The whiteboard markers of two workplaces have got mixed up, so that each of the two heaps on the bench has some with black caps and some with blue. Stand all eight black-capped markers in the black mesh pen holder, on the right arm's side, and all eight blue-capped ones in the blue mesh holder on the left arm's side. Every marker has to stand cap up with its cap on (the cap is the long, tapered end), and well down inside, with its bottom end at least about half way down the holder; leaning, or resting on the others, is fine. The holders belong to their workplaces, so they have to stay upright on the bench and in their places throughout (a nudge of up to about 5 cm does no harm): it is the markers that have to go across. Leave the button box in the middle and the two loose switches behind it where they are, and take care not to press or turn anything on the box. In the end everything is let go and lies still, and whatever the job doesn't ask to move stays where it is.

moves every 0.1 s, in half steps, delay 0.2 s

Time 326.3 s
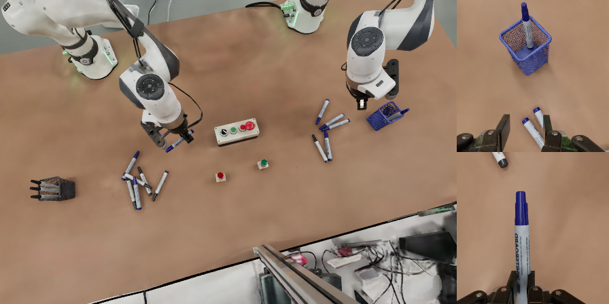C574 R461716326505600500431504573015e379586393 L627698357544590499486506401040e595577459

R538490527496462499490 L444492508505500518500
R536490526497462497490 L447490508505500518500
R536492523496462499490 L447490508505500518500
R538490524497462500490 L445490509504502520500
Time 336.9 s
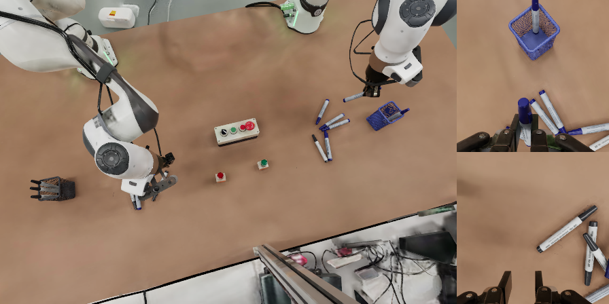C574 R442709293500599514413507451030e373597371 L629688361526596498487502401015e603574470

R457512458504512504500 L558492496495498485490
R456514456506514505500 L558494496495498485490
R459514456504514504500 L558494496494498486490
R457514458504512504500 L559494495495498485490
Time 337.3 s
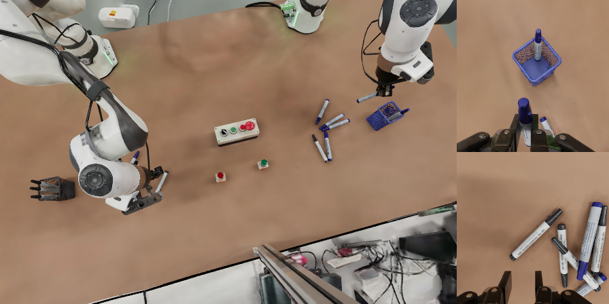C574 R432712283498599517408505461030e371601366 L641687361537593496488501401015e604574471

R459514459504512504500 L556496495495500485490
R462512462504512504500 L552498494495500485490
R479510475503508503500 L534498496495498490490
R485508484503506503500 L527500498496498493490
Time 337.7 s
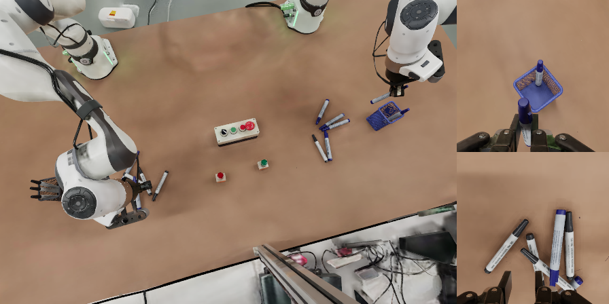C574 R422714274497598519405502470030e370606361 L652686361546589494489499401015e604574470

R487508485503506503500 L527500495496500493490
R481510479503506503500 L531502496497500492490
R485510484 L524502498497500494490
R491506489501504501500 L518500495498498496490
